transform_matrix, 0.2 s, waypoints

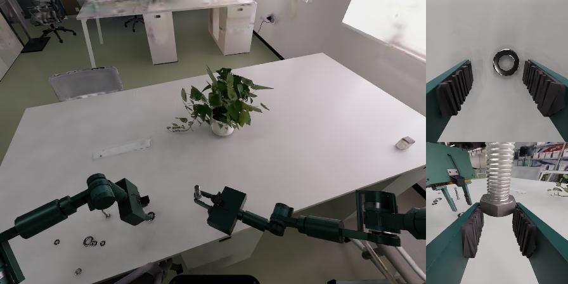R 423 56 115, 46 87 -15, 88 -47 0, 31. L 400 283 38, 10 -22 -97, -90 -43 1, 54. Base. Camera 59 2 853, 66 0 -75, 0 -100 0
right matrix: 0.069 0.884 0.462 0.423 0.135 -0.467 0.874 0.056 0.988 0.001 -0.151 0.115; gripper: 0.031
left matrix: 0.423 -0.901 0.099 0.400 -0.873 -0.435 -0.222 0.283 0.243 0.007 -0.970 0.038; gripper: 0.054
base: 0.000 0.000 0.000

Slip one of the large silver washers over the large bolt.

right matrix: 0.069 0.884 0.462 0.423 0.134 -0.467 0.874 0.056 0.989 0.002 -0.151 0.115; gripper: 0.000
left matrix: 0.419 -0.902 0.105 0.398 -0.876 -0.432 -0.215 0.282 0.239 -0.002 -0.971 0.036; gripper: 0.045
